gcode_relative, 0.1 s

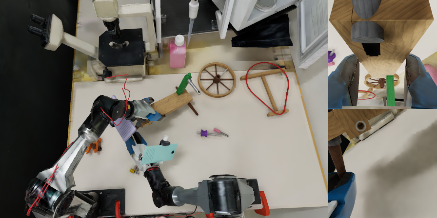R 254 105 74, 88 34 -34, 7 -79 -61, 12. L 337 -2 131, 23 -37 -90, 86 50 1, 69. Camera 46 -24 984, 32 -1 -95, -7 -100 -1

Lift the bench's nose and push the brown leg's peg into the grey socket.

T1 G91 G1 X-0.5 Y0.6 Z-0.8 A-0.1 B0.0 C0.1 S0.0
T2 G91 G1 X-0.1 Y-0.1 Z0.7 A0.0 B0.0 C0.0 S30.2
